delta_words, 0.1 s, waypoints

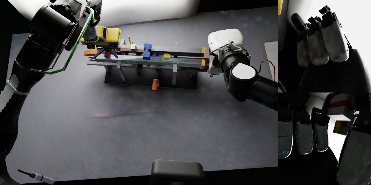R 162 741 318, -63 77 4, -10 -3 -99, 37, tips 48 105 70, 50 43 75, 23 76 8, 36 74 -7, 49 74 -22. L -180 549 357, 35 94 -5, 9 2 100, 49, tips 26 -117 65, 26 -43 69, 13 -81 2, 28 -79 -10, 44 -78 -23. Camera 852, -10 95 29, 99 11 0

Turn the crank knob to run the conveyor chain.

R right 26 up 10 near 3 tipaway 0 open 7t500500500i500501500m500500500 L right 0 tipaway 0 open 5t500501500i500499500r500500500
